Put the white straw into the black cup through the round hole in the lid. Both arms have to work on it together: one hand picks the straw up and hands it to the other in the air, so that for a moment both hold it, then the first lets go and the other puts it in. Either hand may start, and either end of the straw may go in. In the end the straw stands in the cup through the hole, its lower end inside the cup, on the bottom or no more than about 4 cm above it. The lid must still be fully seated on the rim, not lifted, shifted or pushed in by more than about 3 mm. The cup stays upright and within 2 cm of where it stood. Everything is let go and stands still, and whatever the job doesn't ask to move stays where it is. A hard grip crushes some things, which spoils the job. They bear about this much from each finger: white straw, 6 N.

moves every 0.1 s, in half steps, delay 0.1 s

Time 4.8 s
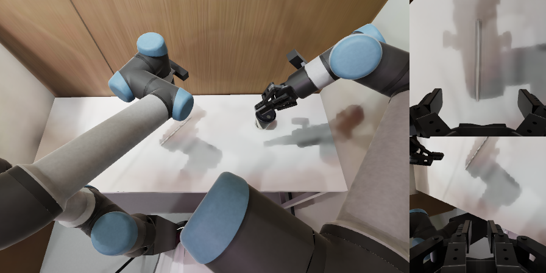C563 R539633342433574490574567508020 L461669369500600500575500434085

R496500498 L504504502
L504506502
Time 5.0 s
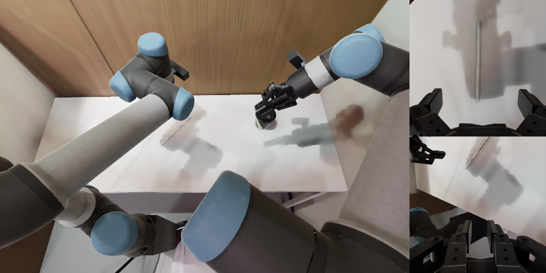C563 R539633342433573490573568508020 L461669370500600500575500434085

R496500498501498503500 L503506504
R496500498 L505506503
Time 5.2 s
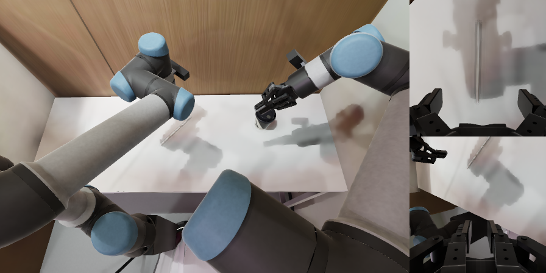C563 R539633342432573490572568509020 L461669370500600500575500434085

R496500500500496504500 L505504503
R497500501 L505506503
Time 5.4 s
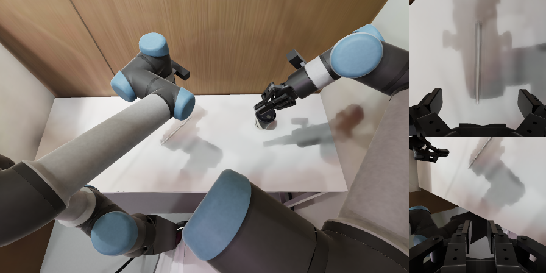C563 R538633342432572489572569510020 L462669370500600500575500434085

L503506504
R498498499501498503500 L503506504
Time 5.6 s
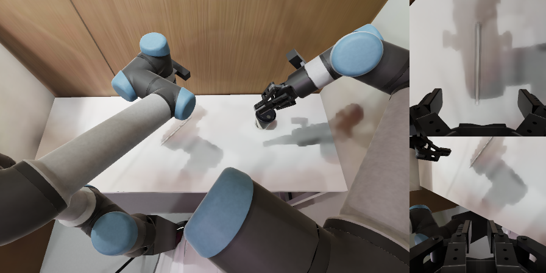C563 R538633342431572489571570510020 L462670370500600500575500434085

L504504502
R496498498500496504500 L505504503
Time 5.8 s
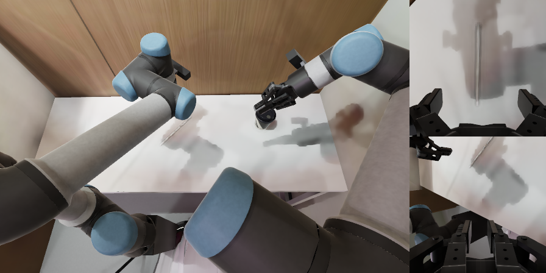C563 R538633342431572489571570511020 L462670371500600500575500434085

L504504502
L502504501
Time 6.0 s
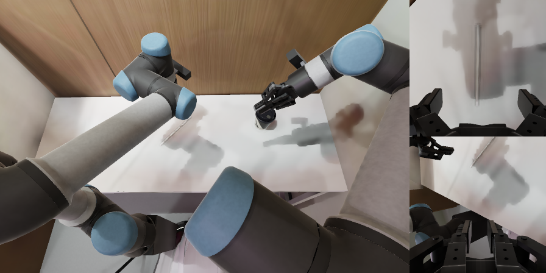C563 R538633342431571488570570512020 L463670371500600500575500434085

hold
hold
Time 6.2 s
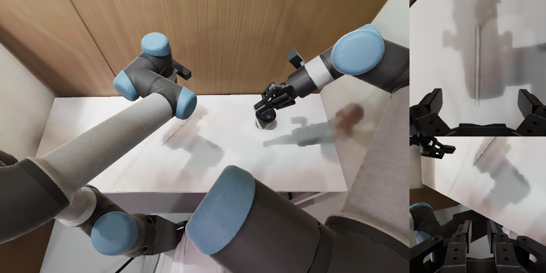C563 R538633342430571488570571512020 L463670371500600500575500434085

hold
L500514500500500500460
L501526503500500500460
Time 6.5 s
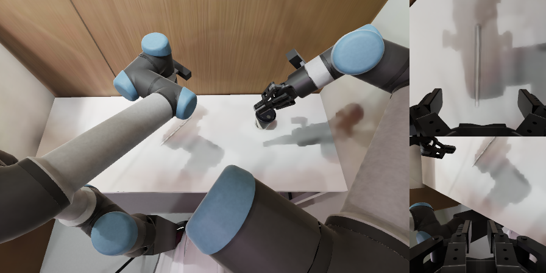C563 R538633342430571488570571512020 L463670371500600500575500434085

L501536503500500500460
L501534503498500499460
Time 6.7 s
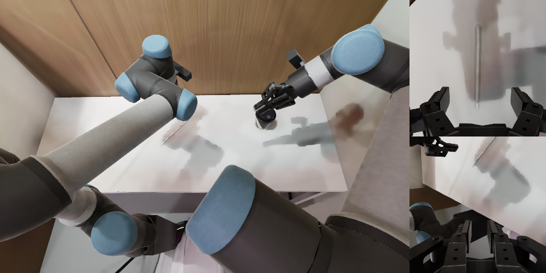C563 R538633342430571488569571512020 L463673372500600501575501434062

L500534500498500499466
L499534502500500500476
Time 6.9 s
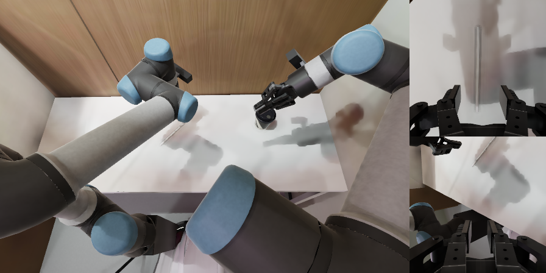C563 R538633342430570488569571512020 L463676372500600500575500434039

L497538501500500500486
L499538502
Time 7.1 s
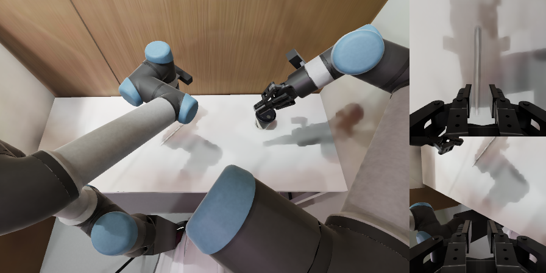C563 R538633342430570487569571512020 L463678372500600500575500434020

L500538500
L499536502
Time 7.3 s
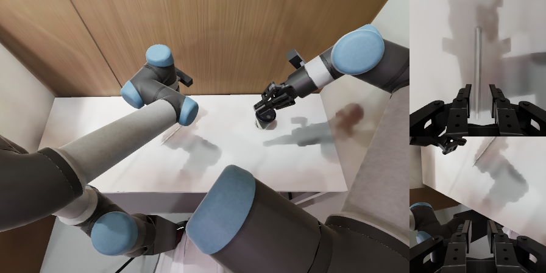C563 R538633342430570487569571512020 L464682373501600500575500434020

L497536501
L497534501
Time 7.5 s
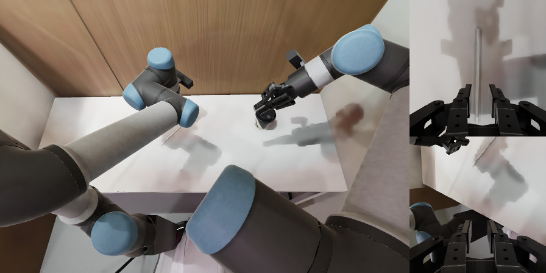C563 R538633342430570487569571512020 L464684373501600500575500434020

L498534499
L498536499
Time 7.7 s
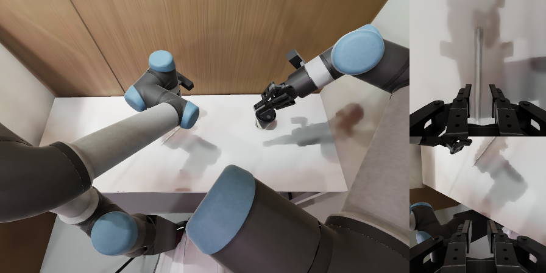C563 R538633342430570487569571512020 L464687373501600500575500434020

L498538499
L497538501
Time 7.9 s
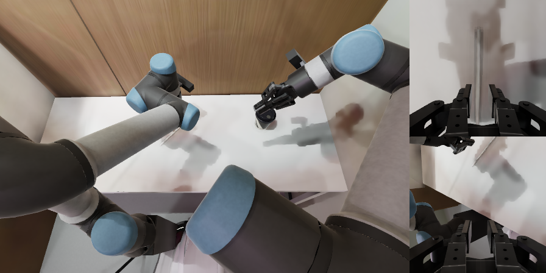C563 R538633342430570487569571512020 L464690373501600500575500434020

L497536501
L497536501
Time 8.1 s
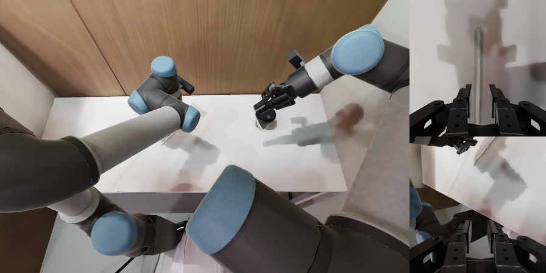C563 R538633342430570487569571512020 L464693374501600500575500434020

L498536499
L498534499
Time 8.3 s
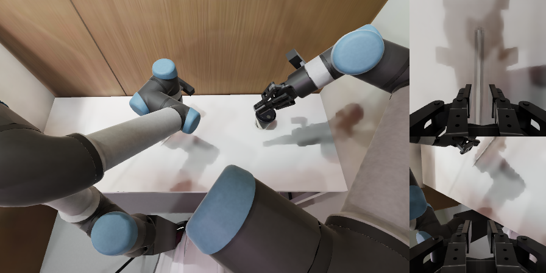C563 R538633342430570487569571512020 L464696374501600500575500434020

L498532499
L496528498
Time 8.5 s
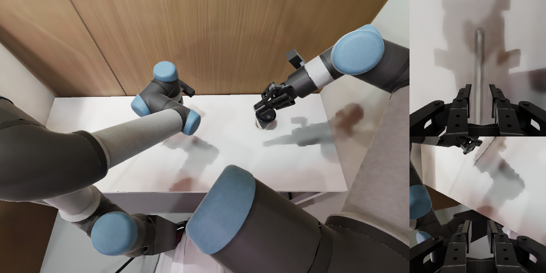C563 R538633342430570487569571512020 L464699374501600500575500434020

L496526498
L496524498
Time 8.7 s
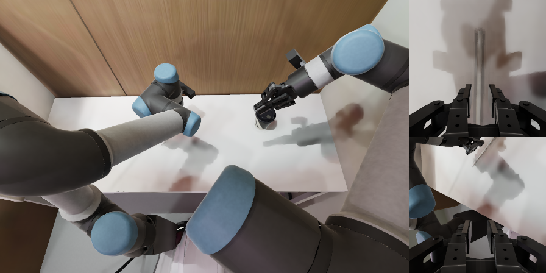C563 R538633342430570487569571512020 L464701374501600500575500434020

L496524498
L497522496
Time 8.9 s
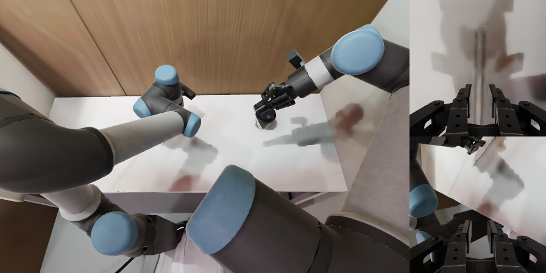C563 R538633342430570487569571512020 L464703374501600500575500434020

L497518496
L496516498
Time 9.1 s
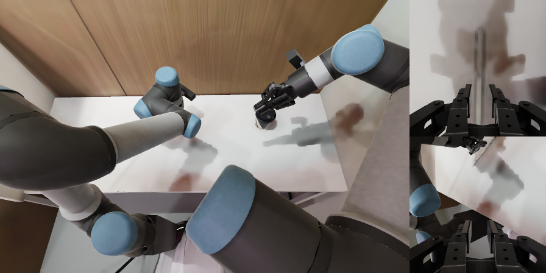C563 R538633342430570487569571512020 L464705374501600500575500434020

L496516498
L496516498
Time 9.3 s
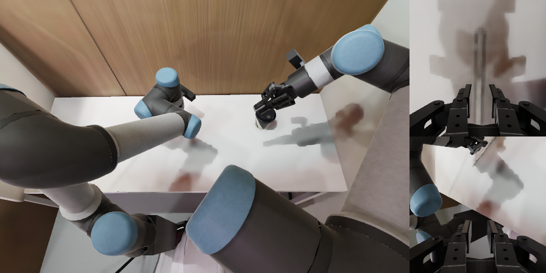C563 R538633342430570487569571512020 L464706374501600500575500434020

L497514496
L497512496
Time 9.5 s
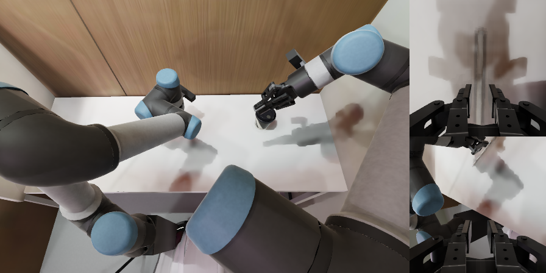C563 R538633342430570487569571512020 L464707375501600500575500434020

L496510496
L496510498
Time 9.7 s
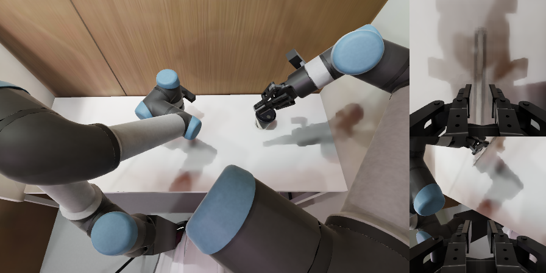C563 R538633342430570487569571512020 L464708374501600500575500434020

L496510498
L496510498
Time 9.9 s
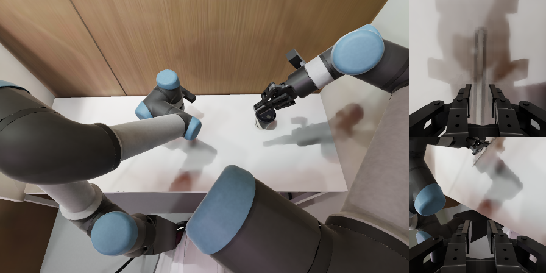C563 R538633342430570487569571512020 L464708374501600500575500434020

L497508496
L497508496
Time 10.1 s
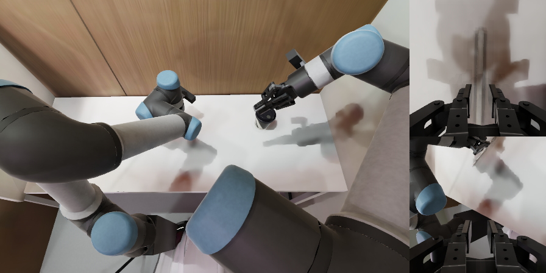C563 R538633342430570487569571512020 L464709374501600500575500434020

L496508498
L496510498
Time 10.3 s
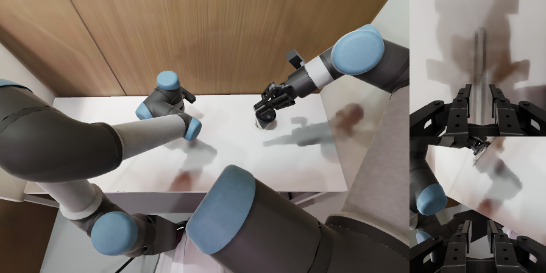C563 R538633342430570487569571512020 L464709374501600500575500434020

L496510498
L497508496
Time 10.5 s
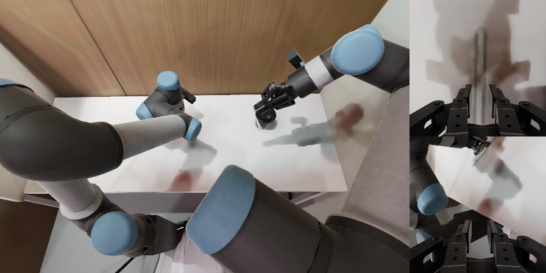C563 R538633342430570487569571512020 L464710374501600500575500434020

L496508498
L496508498
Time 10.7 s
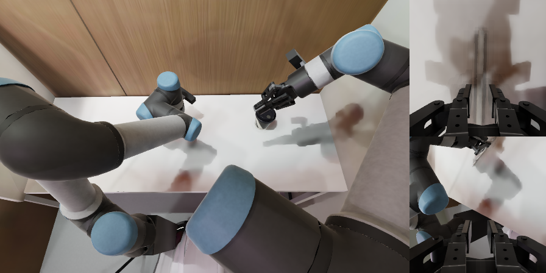C563 R538633342430570487569571512020 L464710374501600500575500434020

L496508498
L497506496
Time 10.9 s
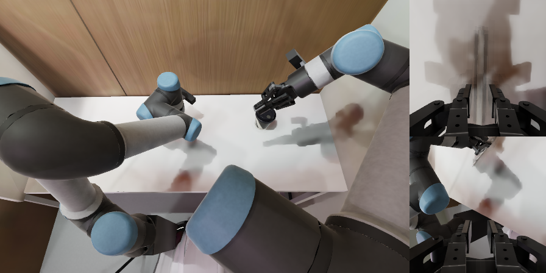C563 R538633342430570487569571512020 L464711375501600500575500434020

L497504496
L497502496
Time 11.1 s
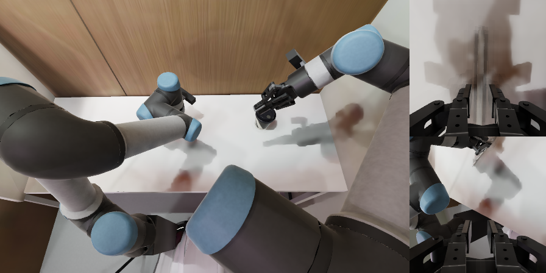C563 R538633342430570487569571512020 L464711374501600500575500434020

L496502498
L496502498
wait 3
L498504499
L500504500
L500504500
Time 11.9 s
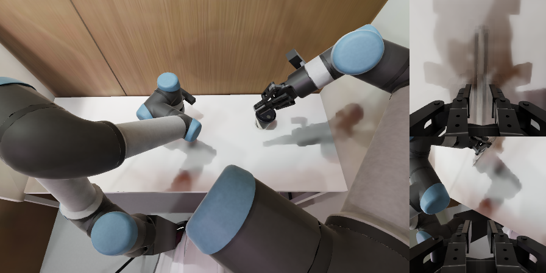C563 R538633342430570487569571512020 L464711374500600500575500434020

L500504500
L500506500
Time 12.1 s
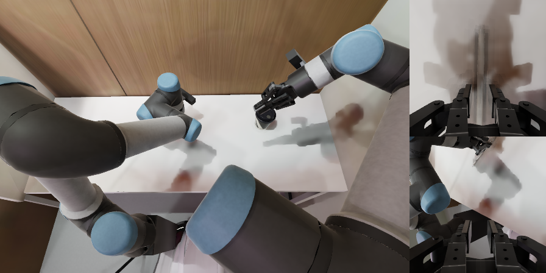C563 R538633342430570487569571512020 L464712374500600500575500434020

L500506500
L500506500
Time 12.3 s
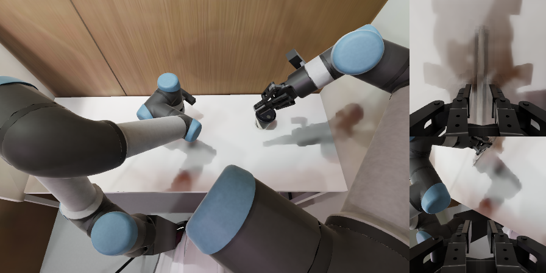C563 R538633342430570487569571512020 L464712374500600500575500434020

L500506500
L500504500
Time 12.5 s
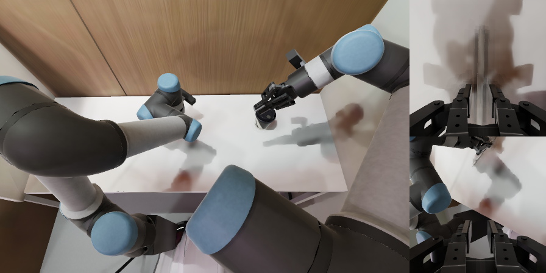C563 R538633342430570487569571512020 L464712374500600500575500434020

L500504500
L500504500
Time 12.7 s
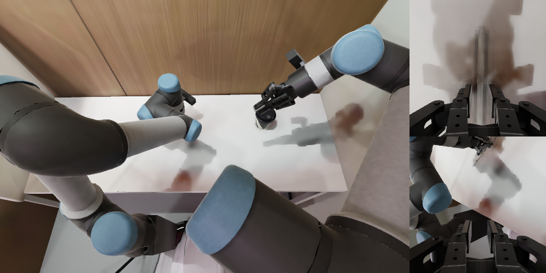C563 R538633342430570487569571512020 L464713375500600500575500434020

L500506500
L498506499
L498506499
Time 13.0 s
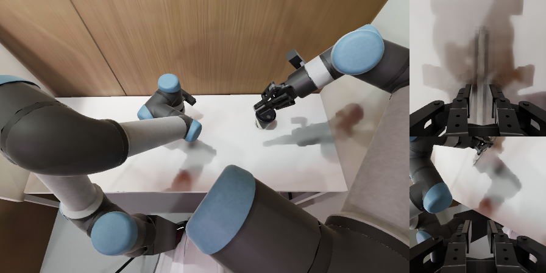C563 R538633342430570487569571512020 L464713375500600500575500434020

L498504499
hold
